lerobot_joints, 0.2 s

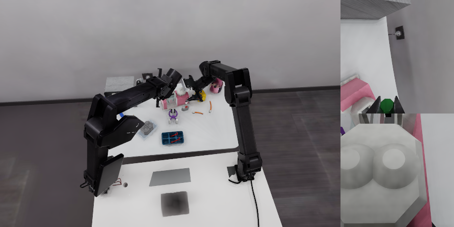R joints 9 147 111 -54 -44 -94, 448 -116 41, -13 70 -70, 98 19 1, 60. L joints -44 117 94 -41 -41 -120, 416 43 197, 66 23 -71, 75 -18 64, 11. Camera -115 12 931, 46 -3 -89, -10 -100 -2
{"right_j1.pos": 9.3, "right_j2.pos": 146.8, "right_j3.pos": 110.8, "right_j4.pos": -54.3, "right_j5.pos": -44.5, "right_j6.pos": -93.9, "right_grip.pos": 68, "left_j1.pos": -44.1, "left_j2.pos": 117.4, "left_j3.pos": 93.9, "left_j4.pos": -41.0, "left_j5.pos": -41.0, "left_j6.pos": -120.1, "left_grip.pos": 13}

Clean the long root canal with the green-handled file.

{"right_j1.pos": 9.3, "right_j2.pos": 146.8, "right_j3.pos": 110.8, "right_j4.pos": -54.3, "right_j5.pos": -44.5, "right_j6.pos": -93.9, "right_grip.pos": 22, "left_j1.pos": -43.9, "left_j2.pos": 117.5, "left_j3.pos": 90.9, "left_j4.pos": -35.9, "left_j5.pos": -39.4, "left_j6.pos": -118.7, "left_grip.pos": 0}
